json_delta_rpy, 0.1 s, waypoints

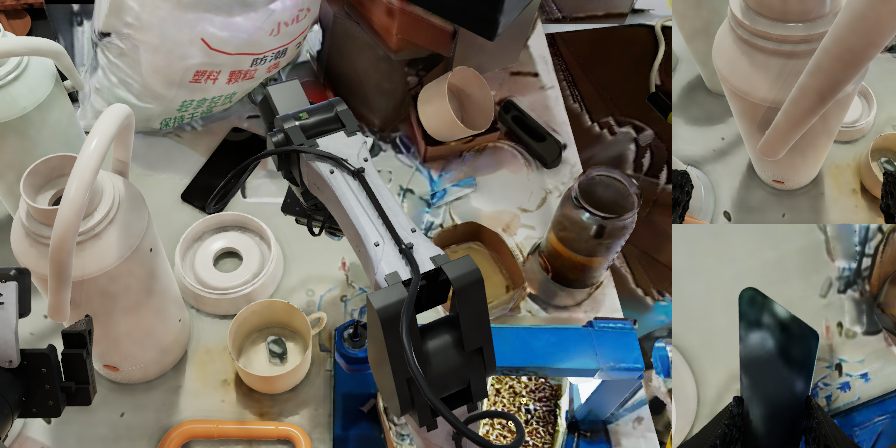R 430 -49 141, 27 -18 -95, -35 -93 8, 31. L 190 236 307, 85 2 -53, 2 -100 -1, 94. Camera -95 -45 886, 57 0 -82, 0 -100 0

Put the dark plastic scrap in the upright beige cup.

{"right": {"position": {"x": -49.6, "y": 22.4, "z": 24.4}, "rotation": {"roll": 2.4, "pitch": 5.0, "yaw": 9.7}, "grip": 0.29}, "left": {"position": {"x": 0.0, "y": -0.1, "z": 0.1}}}
